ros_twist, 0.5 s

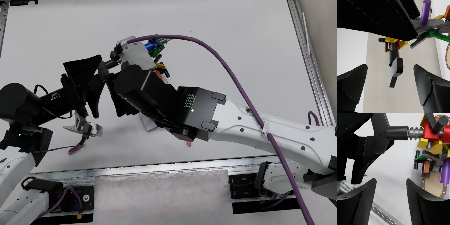R 231 70 246, 67 54 -50, 50 -83 -23, 50. L 280 117 270, 36 -93 2, 9 2 -100, 79. Camera -30 -28 804, 33 -1 -94, -7 -100 -1

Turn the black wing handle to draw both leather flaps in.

right_twist: {linear: {x: 0.000, y: 0.000, z: 0.000}, angular: {x: 0.00, y: 0.00, z: 0.00}}
right_gripper: {position: 0.051}
left_twist: {linear: {x: 0.006, y: -0.001, z: 0.011}, angular: {x: -0.50, y: 1.21, z: -0.02}}
left_gripper: {position: 0.080}
